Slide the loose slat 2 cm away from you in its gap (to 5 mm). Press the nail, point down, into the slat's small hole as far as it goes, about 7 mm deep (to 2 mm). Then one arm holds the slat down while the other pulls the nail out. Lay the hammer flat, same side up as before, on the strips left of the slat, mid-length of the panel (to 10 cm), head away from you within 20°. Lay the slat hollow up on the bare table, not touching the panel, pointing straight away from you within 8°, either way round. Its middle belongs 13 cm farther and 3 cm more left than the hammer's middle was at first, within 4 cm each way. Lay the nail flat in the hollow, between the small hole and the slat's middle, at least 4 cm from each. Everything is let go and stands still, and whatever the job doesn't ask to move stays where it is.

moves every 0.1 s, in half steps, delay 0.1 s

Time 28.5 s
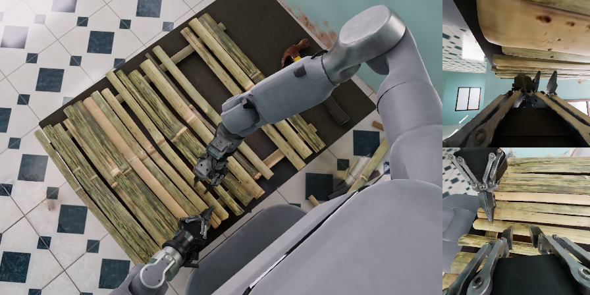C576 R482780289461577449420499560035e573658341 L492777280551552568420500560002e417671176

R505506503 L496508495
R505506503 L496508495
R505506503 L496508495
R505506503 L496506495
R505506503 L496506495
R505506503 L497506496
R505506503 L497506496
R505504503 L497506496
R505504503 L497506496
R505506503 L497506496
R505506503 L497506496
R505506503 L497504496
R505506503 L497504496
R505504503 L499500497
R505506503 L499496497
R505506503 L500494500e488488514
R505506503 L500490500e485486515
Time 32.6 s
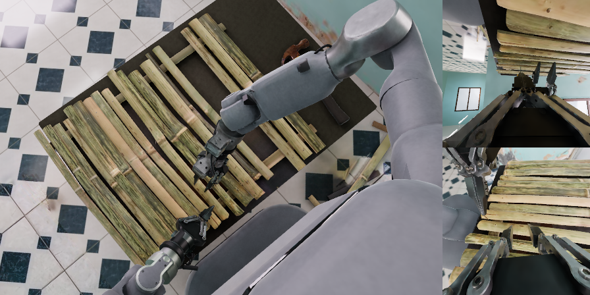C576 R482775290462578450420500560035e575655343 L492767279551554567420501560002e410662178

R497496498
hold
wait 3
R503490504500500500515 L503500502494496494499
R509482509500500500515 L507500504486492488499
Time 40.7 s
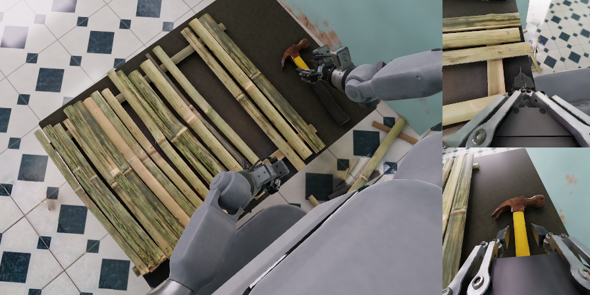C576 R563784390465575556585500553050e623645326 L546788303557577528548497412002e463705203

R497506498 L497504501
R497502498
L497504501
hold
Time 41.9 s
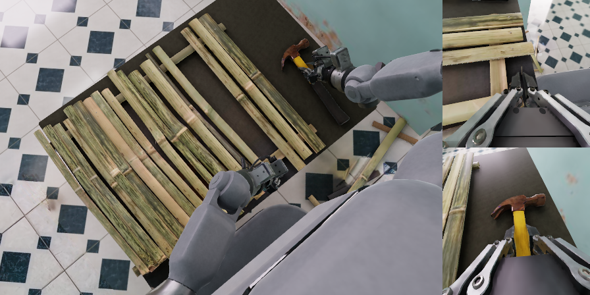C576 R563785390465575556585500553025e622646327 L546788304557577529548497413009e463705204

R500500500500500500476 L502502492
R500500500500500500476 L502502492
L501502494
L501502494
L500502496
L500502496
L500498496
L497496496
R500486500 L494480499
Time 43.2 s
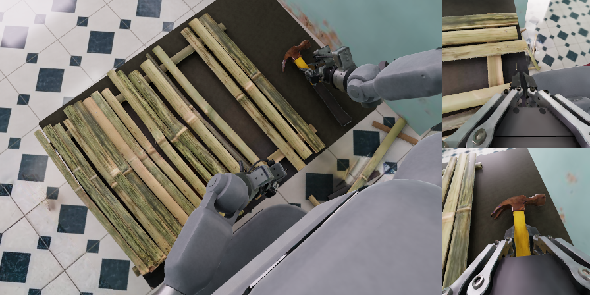C576 R563781387465577554584500554025e625641326 L543783300556578526548495412009e460704201

R493442517 L493448517
R493466512 L498468515
R496480516 L500478516
R497486514 L501484514
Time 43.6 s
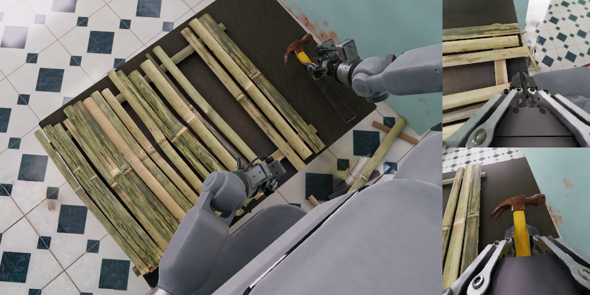C576 R563773388465576555585500553025e628635325 L542777300556578527548496412009e458704200

R497486514 L501484514
R497486514 L501486514
R497486514 L501486514
R498490512 L501488510
R499494506 L502492508
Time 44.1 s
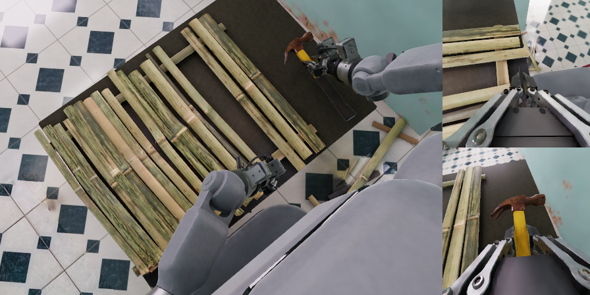C576 R563772389465576555585500553025e628635325 L542776301556578528548497412009e458703200

R498498503 L502496505
hold
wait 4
R492494493 L491492495
R484490484 L485484489
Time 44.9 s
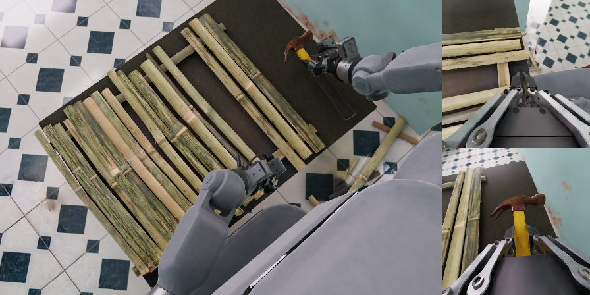C576 R563772390465575556585500553025e628635325 L542775302557577528548497412009e457703200

R463482468 L467472477500496500500
R449480456 L454464467501492498500
R458486465 L467474473501494498500
R453490465499496502490 L469478474501492498500
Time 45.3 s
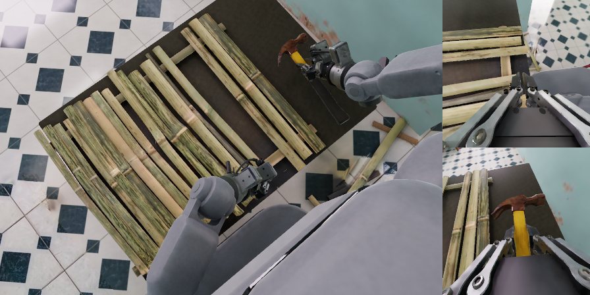C576 R556769384465575556585500553025e628634325 L534770298556577531551497414009e452701193

R450492463500496500490 L457476467502486497500
R429494451496494503490 L441480458502484497500
R449496465 L470484472501490498500
R452498471499496502490 L469486474504488497500e510490441
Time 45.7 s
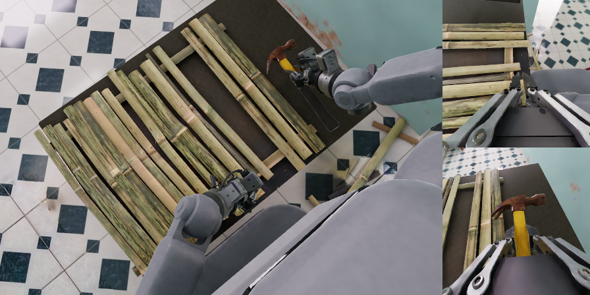C576 R547767378464575555584500555025e627636326 L525767292554576536558497419009e449698181

R447500468 L455486466505484496500e513484420
R426502452499494502490 L438492456502480497500
R444502464499494502490 L465490473501486498500
R451502468497494501490 L464492475501486498500
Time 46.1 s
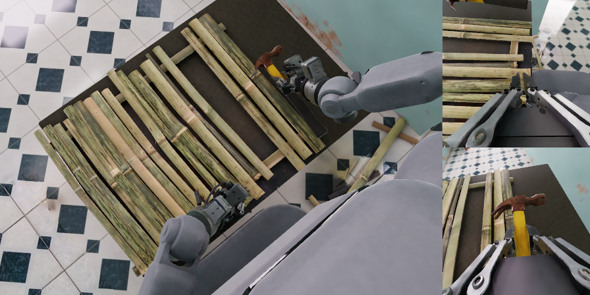C576 R537767372463575555583500556025e624640327 L516765286551574544567498426009e450695167

R445502467 L449490472500482496500
R424498455499494502490e481542501 L434492463499480497500
R444498464499494502490e490532497 L461492476500488500500
R453504465 L461494480500486500500
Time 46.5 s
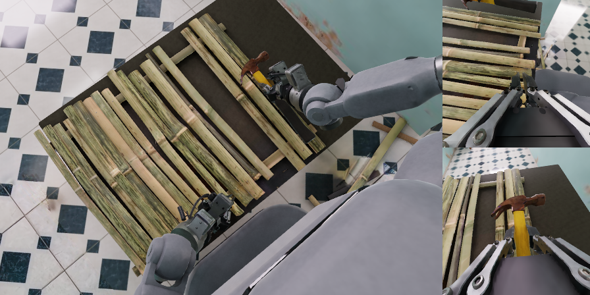C576 R526766367461574554581500559025e621645328 L506763281547573550575497434009e449689157

R451508461498496499490 L446492481498482499500
R425504449497492501490 L430496474497478501500
R447500464497494501490 L456496485498486499500e510482469
R449498469 L460498482497486501500
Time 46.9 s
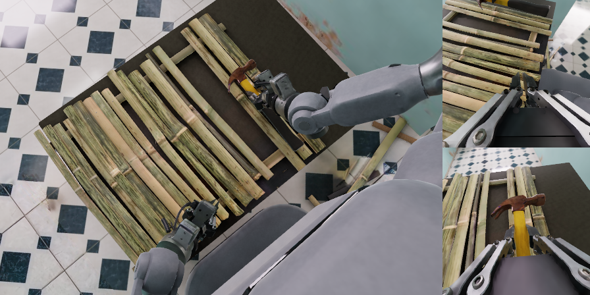C576 R517767361461575553580499560025e616651329 L495762278540573555583497444009e449685149

R443498466500496500490 L444496485497482501500
R423498453499492502490 L431498480496478500500
R446498465499494502490 L452498487496486500500
R450500467e479534493 L454498484495486502500
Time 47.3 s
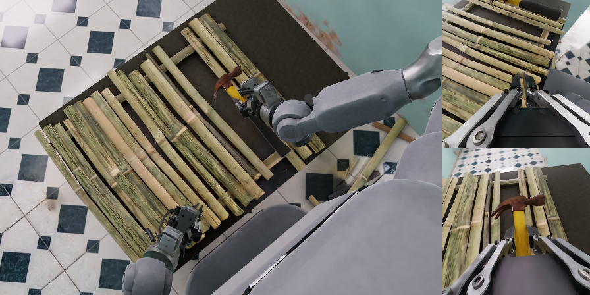C576 R506767355459575552578499562025e611657329 L483761276533574559589496455009e451681144

R444502464500496500490e473540492 L443496484497480501500
R427502450496494503490 L429498479496478503500
R453504465 L456498485497486501500
R455502470500496500490 L455498486496486500500
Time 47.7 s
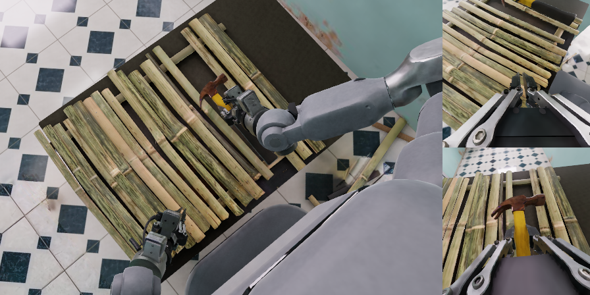C576 R496767349458575551577500564025e605664329 L472760273524575561594496467009e452678140

R446500470501494498490 L443498484496482500500
R427500455499492502490 L427496482495478502500
R450500467 L454498484497486501500
R454502467e470532488 L455498486497486501500e490484490
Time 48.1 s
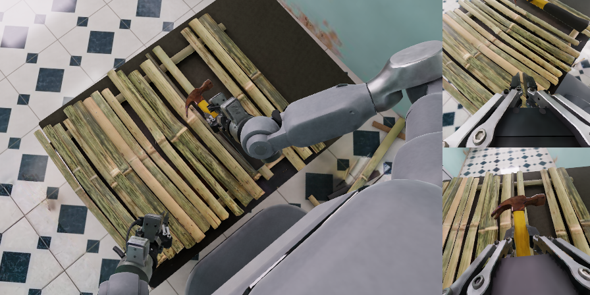C576 R485767343456575550576500566025e597670328 L460760271517577562598495480009e453676137

R446504465501496498490e460538485 L443500484496480500500e490482490
R429502451497494501490 L428498481494478503500
R454504463497494501490 L454500484495486502500
R455500470 L455500486497486501500
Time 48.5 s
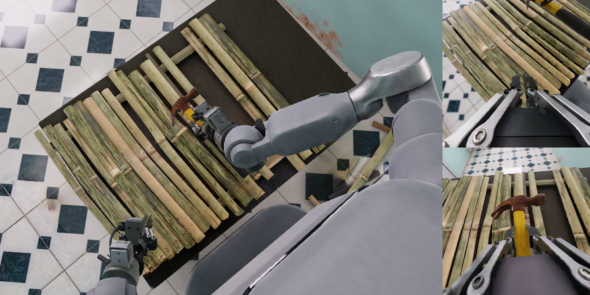C576 R475767337455575549574500567025e590676326 L448759269508579561600495493009e452674136

R444500469501496498490 L441500483496482500500
R426498452500492500490 L428500478495478502500e490486494
R449500465499494502490 L453500485497486501500e480482495
R454502467500494500490e467526481 L454502484496486500500
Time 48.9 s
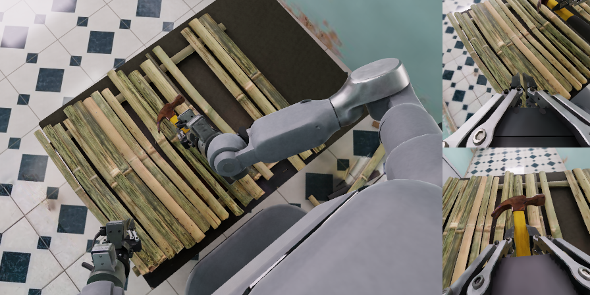C576 R465767332454575548573500569025e581680325 L437758267500580560600496506009e452673135

R446504465e456530476 L441500483496480500500
R431500452497494501490 L426498481496478503500e488492500
R452502462 L455502486497486501500e475482500
R455500470 L460500489496490503500
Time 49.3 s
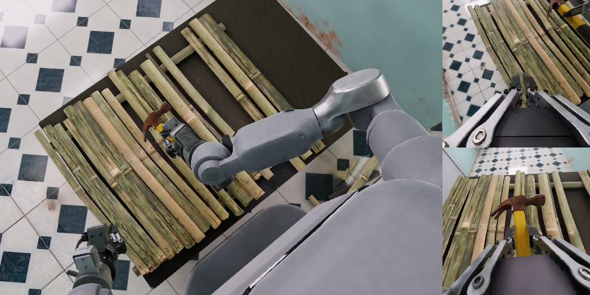C576 R455767326453575547571500571025e573685321 L425758264492581558598496519009e451672135

R443500466501496498490 L460500489496488500500
R428498453500492500490 L448500487496484500500
R451498466499494502490e463516477 L464500491497488501500e469478503
R457506467e465518473 L476500494499492502500e456466501
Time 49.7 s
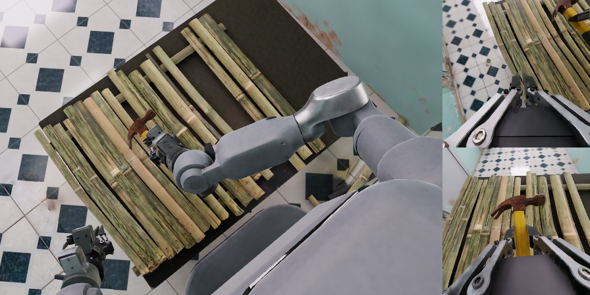C576 R445767320452575546569500572025e563688318 L416757262487582556596496529009e448671135

R448512462500496500490 L482502492497496501500
R441510453500494500490 L488504493
R452516459500494500490 L491502495e471476502
R462522470 L497500496e464468503
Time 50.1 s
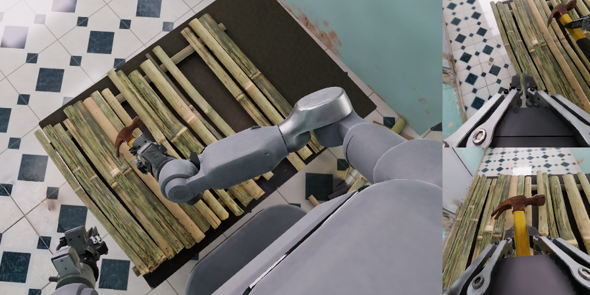C576 R436769315451575545568500573025e555690313 L413757262484582555595497532009e443667135

R470524472 L500502496
R480516478 L505504498
R487516482 Le474478506
R491518483 Le467470507
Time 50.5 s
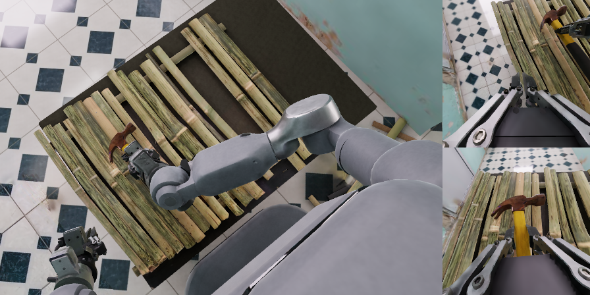C576 R431773312451575545568500573025e550691310 L412757261484582555595497532009e439663136

R491520479 L499502497
R491518479
R495514481
R495514484 Le468470508
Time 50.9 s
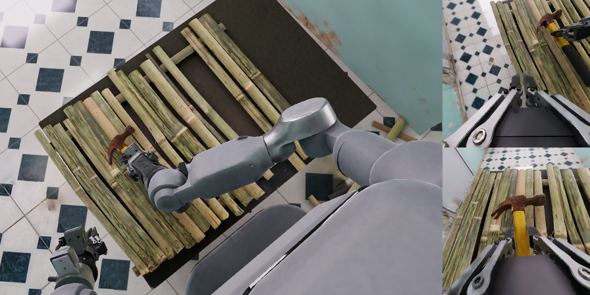C576 R430776311451575546568500573025e548692308 L413757261485583554595497531009e436660136

R495516484 Le465466510
R495512484
R497508485
R497506485
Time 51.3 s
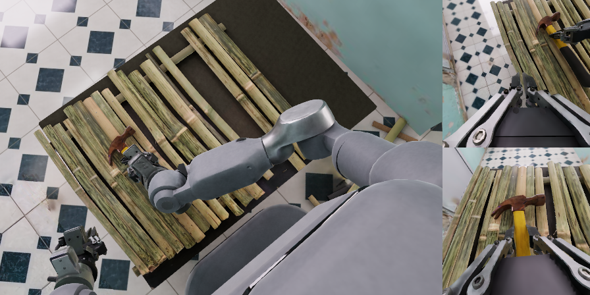C576 R429778311451575546568500573025e547692307 L412757261485583554595497531009e432657137

R497506485 Le480480507
R497504485 Le480482507
R497502485
R497502485
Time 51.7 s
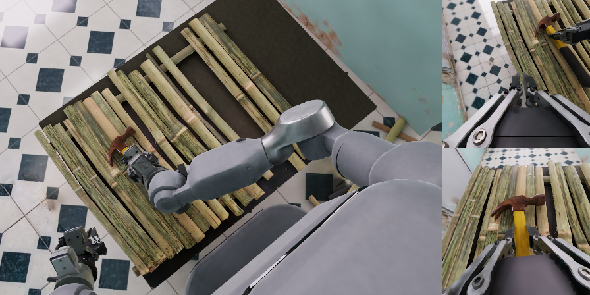C576 R429778311451575546568500573025e547692307 L412757261485583554595497531009e430655138

R497502485
R498500487
R498500495
R500500496
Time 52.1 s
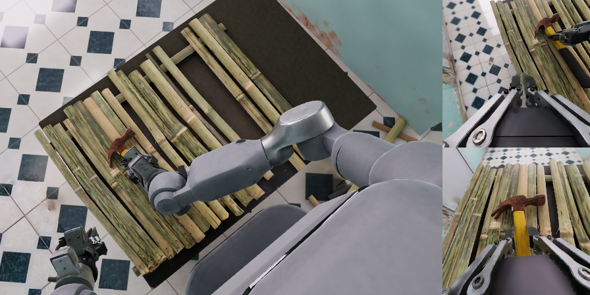C576 R429779310451575545568500574025e547693307 L413757261485583554595497532009e430655138

R499500497
hold
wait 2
R498498499500498500524 L500500500499498502527
R498498499500498500524 L500500500499498502527
